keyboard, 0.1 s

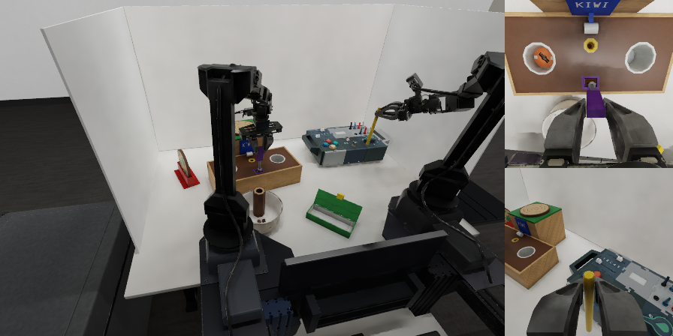R 476 377 867, -73 40 56, 61 0 79, 11. L 29 478 762, -2 100 10, 94 -2 33, 23. Camera 664, 0 59 81, 100 0 0

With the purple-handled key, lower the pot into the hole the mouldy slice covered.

R> x11 L> x23
